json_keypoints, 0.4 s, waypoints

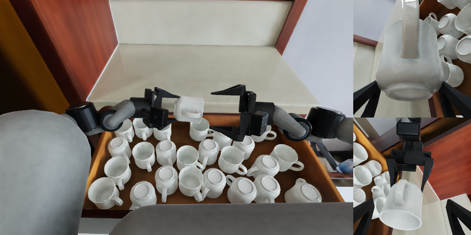R 390 -49 311, 21 97 -13, 50 0 86, 88. L 455 52 261, 33 -89 -32, -51 12 -85, 67. Base. Camera 64 57 624, 70 -2 -72, -1 -100 1
{"right": {"points": [364.6, -165.3, 326.0, 363.3, -49.3, 264.1, 417.3, -49.0, 357.1]}, "left": {"points": [415.4, 158.3, 299.5, 432.7, 57.1, 223.5, 476.9, 46.3, 298.2]}, "base": [0.0, 0.0, 0.000]}

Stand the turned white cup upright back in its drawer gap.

{"right": {"points": [366.1, -166.9, 327.8, 365.4, -51.4, 265.1, 419.0, -50.5, 358.4]}, "left": {"points": [409.9, 156.9, 304.2, 440.9, 50.3, 252.9, 466.4, 49.1, 292.4]}, "base": [-0.2, -0.2, 0.000]}
